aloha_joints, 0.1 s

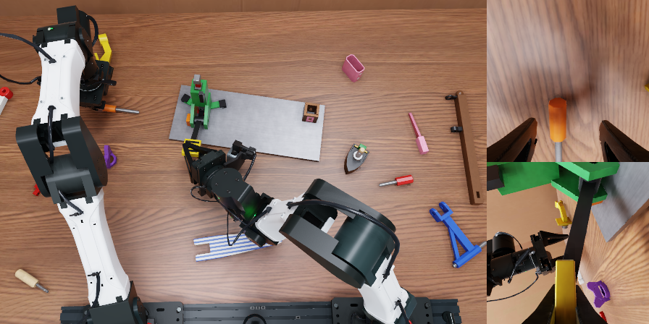R joints 54 121 48 60 14 107, 344 139 83, 76 61 -22, -32 5 -95, 10. L joints 10 144 129 -71 -5 -73, 493 355 43, 5 8 -100, 99 -13 4, 48. Camera 27 32 912, 33 -1 -95, -2 -100 0
[0.172, 2.505, 2.255, -1.247, -0.081, -1.266, 0.52, 0.935, 2.120, 0.838, 1.048, 0.241, 1.868, 0.11]

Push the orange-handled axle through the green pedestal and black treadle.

[0.176, 2.530, 2.210, -1.225, -0.075, -1.246, 0.53, 0.932, 2.120, 0.837, 1.047, 0.242, 1.867, 0.00]
